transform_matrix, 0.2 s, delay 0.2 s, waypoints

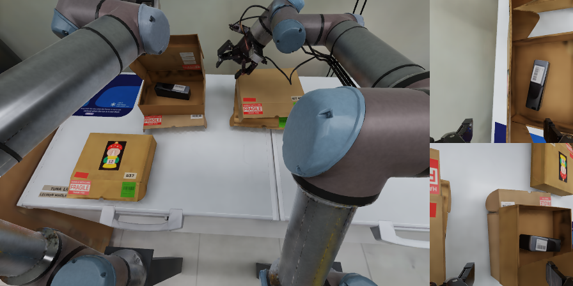R 701 6 224, -3 59 -81, -4 81 59, 88. L 683 271 363, 49 3 -87, -87 -4 -50, 88. Camera 75 2 750, 50 5 -87, 6 -100 -2
right matrix: -0.998 -0.043 -0.035 0.701 -0.055 0.806 0.590 0.006 0.003 0.591 -0.807 0.224; gripper: 0.088
left matrix: 0.050 -0.868 0.495 0.683 -0.999 -0.042 0.026 0.271 -0.002 -0.496 -0.869 0.363; gripper: 0.088

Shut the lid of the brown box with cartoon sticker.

right matrix: -0.999 -0.040 -0.029 0.701 -0.050 0.805 0.591 0.006 -0.001 0.592 -0.806 0.224
left matrix: 0.050 -0.848 0.527 0.661 -0.999 -0.041 0.029 0.269 -0.003 -0.528 -0.849 0.352
